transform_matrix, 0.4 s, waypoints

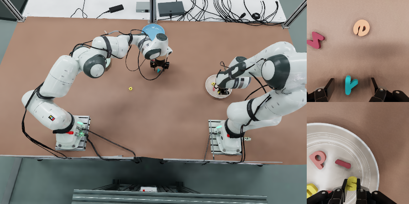R 277 -507 28, -9 0 -100, -97 -21 9, 20. L 469 -62 10, -1 0 -100, -10 -100 0, 69. Camera -290 -19 1198, 38 0 -93, 2 -100 1
right matrix: 0.211 -0.973 -0.093 0.277 -0.977 -0.212 0.001 -0.507 -0.021 0.091 -0.996 0.028; gripper: 0.020
left matrix: 0.995 -0.097 -0.006 0.469 -0.097 -0.995 -0.003 -0.062 -0.006 0.003 -1.000 0.010; gripper: 0.069

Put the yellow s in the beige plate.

right matrix: 0.221 -0.972 -0.085 0.290 -0.975 -0.222 -0.003 -0.508 -0.016 0.083 -0.996 0.026; gripper: 0.000
left matrix: 0.995 -0.098 -0.007 0.469 -0.098 -0.995 0.001 -0.061 -0.007 0.000 -1.000 0.014
